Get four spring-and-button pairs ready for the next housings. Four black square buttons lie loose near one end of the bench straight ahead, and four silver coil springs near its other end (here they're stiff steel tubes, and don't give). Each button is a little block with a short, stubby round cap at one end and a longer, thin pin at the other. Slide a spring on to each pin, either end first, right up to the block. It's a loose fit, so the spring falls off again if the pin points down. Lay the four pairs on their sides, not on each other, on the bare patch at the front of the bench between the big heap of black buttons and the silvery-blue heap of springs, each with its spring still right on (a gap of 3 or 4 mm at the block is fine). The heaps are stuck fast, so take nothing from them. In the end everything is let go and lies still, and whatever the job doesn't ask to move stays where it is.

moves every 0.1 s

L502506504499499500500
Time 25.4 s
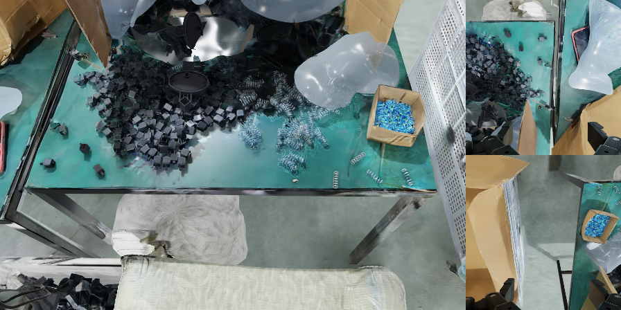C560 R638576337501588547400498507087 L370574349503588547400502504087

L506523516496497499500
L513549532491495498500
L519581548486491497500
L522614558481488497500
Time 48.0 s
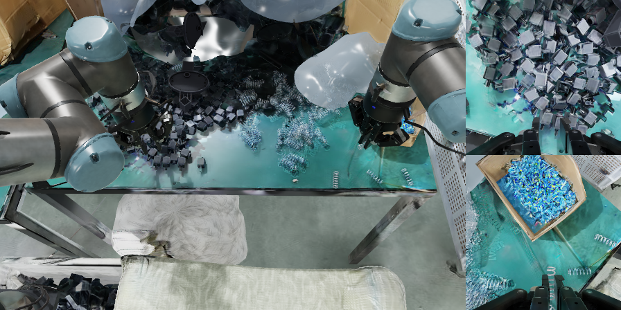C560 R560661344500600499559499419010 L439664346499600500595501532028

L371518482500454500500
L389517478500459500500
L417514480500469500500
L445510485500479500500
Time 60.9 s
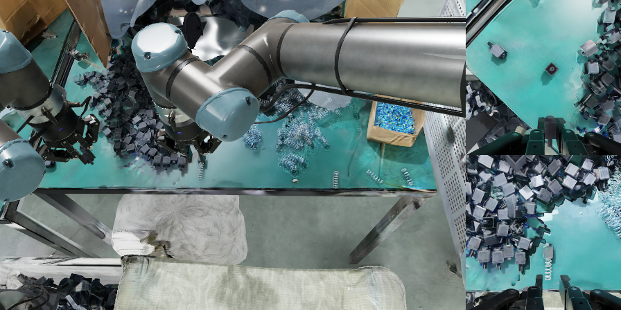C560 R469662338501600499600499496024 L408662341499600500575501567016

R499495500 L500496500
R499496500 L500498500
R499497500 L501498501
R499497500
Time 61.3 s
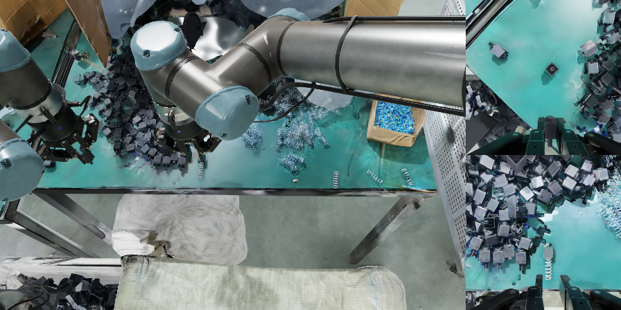C560 R469661339501600499600499496024 L408662341499600500575501567016

R500498500
hold
hold
hold
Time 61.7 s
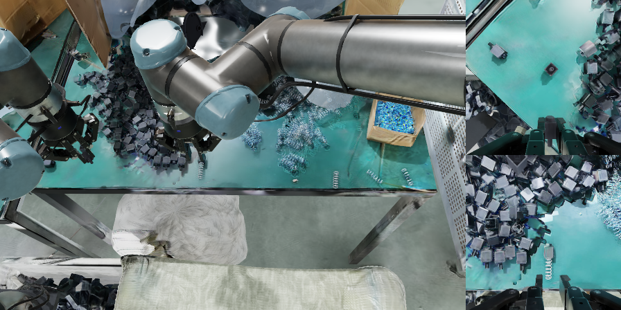C560 R469661339500600499600500496024 L408661341499600500575501567016

R506501501
R521501506500501500500
R544502510500502500500
R572503514500504500500
R598505514500505500500
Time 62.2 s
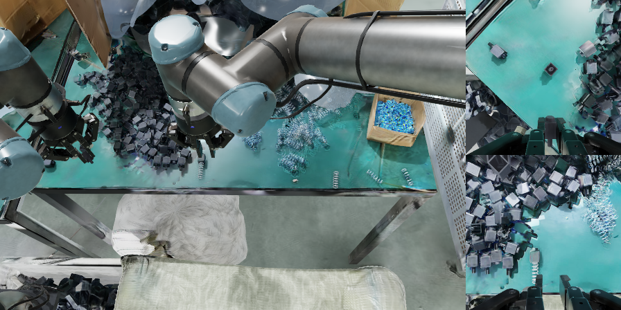C560 R478660341500600499600500495024 L408661341499600500574501567016

R620507510500506500500
R635510501500507500500
R607509497500506500500
R610512488500506500500
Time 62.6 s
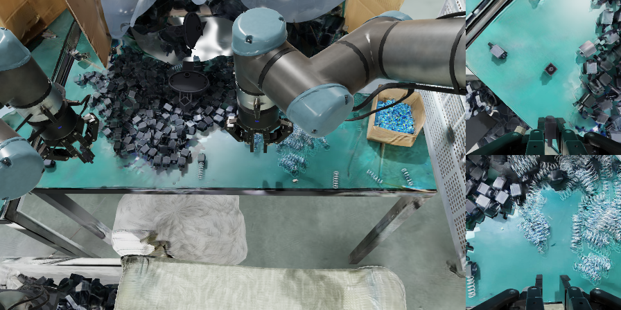C560 R506662343500600500599500490024 L408661341499600500574501567016

R609514479500506500500
R611517470500506500500
R606519464499506500500
R591518463499506500500
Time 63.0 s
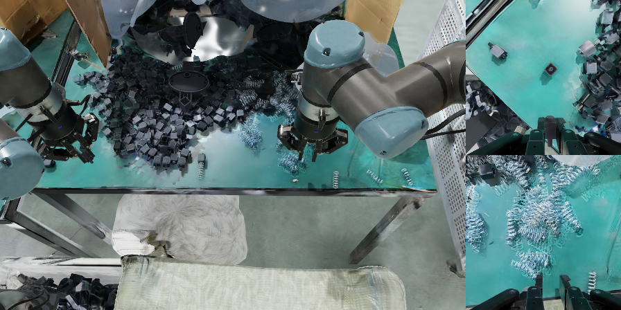C560 R532665337500600500599500485024 L408661341499600500574501567016

R569515469499504500500
R545511478
R526508486
R514505492
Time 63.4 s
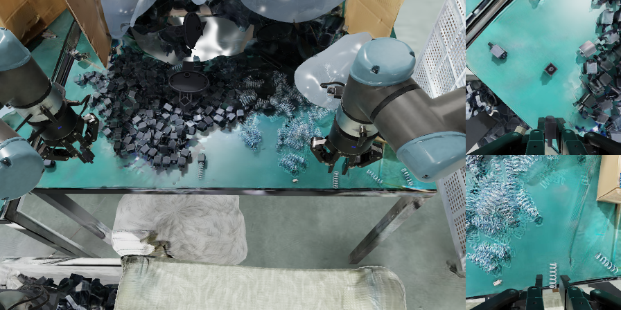C560 R545667332500600499598500482024 L408661341499600500574501567016

R507504495
R503503497
R502502498
R501502498
